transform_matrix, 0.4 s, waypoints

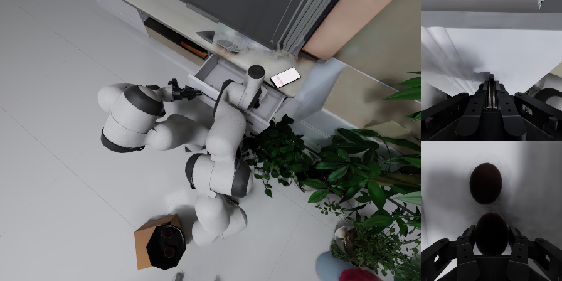R 421 359 56, 22 13 -97, -79 -56 -25, 45. L 127 475 101, 96 -26 -3, 3 2 100, 8. Camera 33 -1 825, 9 22 -97, 94 -33 1
right matrix: 0.580 -0.785 0.216 0.421 -0.814 -0.565 0.134 0.359 0.016 -0.254 -0.967 0.056; gripper: 0.045
left matrix: 0.260 0.034 0.965 0.127 0.965 0.020 -0.261 0.475 -0.028 0.999 -0.027 0.101; gripper: 0.008

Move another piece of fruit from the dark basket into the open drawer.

right matrix: 0.591 -0.779 0.209 0.424 -0.807 -0.572 0.149 0.362 0.003 -0.256 -0.967 0.051; gripper: 0.044
left matrix: 0.276 0.031 0.961 0.127 0.961 0.021 -0.277 0.470 -0.029 0.999 -0.024 0.100; gripper: 0.000
